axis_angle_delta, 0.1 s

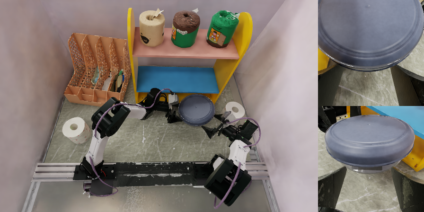R 230 -288 130, 73 67 -12, 68 -72 10, 90. L 299 -145 97, -5 -98 -17, -100 5 5, 90. Camera -175 24 944, 52 -5 -85, -2 -100 4

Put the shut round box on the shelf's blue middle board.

right position: -0.6 2.2 4.1; rotation: 0.74 0.55 0.37 5.9; gripper: 9.0
left position: -1.5 0.9 7.5; rotation: -0.57 -0.52 -0.64 5.3
